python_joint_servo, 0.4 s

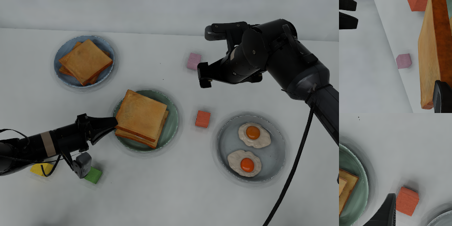R joints 23 109 -92 2 61 12, 399 -112 158, 22 14 -97, 21 -97 -9, 86. L joints 9 105 -24 74 -68 75, 293 144 104, 47 -82 -32, -17 27 -95, 7. Camera 101 -3 697, 36 2 -93, 4 -100 0
right.servo_j([0.408, 1.902, -1.603, 0.036, 1.068, 0.208])
right.gripper.move(0.086)
left.servo_j([0.156, 1.828, -0.422, 1.288, -1.183, 1.309])
left.gripper.move(0.007)

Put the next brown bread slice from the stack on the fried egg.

left.servo_j([0.139, 1.855, -0.427, 1.275, -1.131, 1.325])
left.gripper.move(0.030)
